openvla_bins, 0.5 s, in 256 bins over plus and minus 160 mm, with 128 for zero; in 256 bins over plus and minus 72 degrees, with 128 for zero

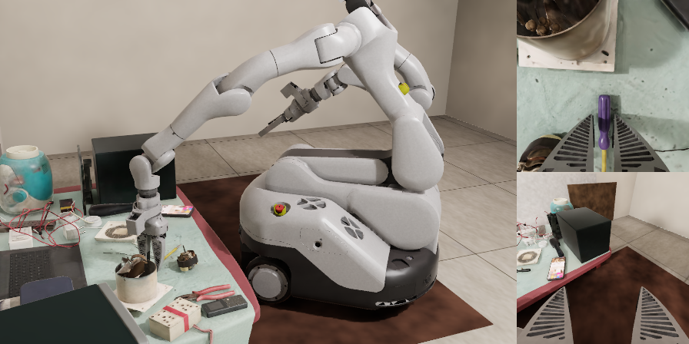R 31 -171 2270, -74 49 46, 31 -36 88, 119. L -331 293 1795, 0 94 34, -92 -13 36, 32. Base. Camera 913, 0 -94 -34

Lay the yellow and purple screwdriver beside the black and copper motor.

128 128 128 128 128 128 253 133 115 126 129 129 127 77 128 128 128
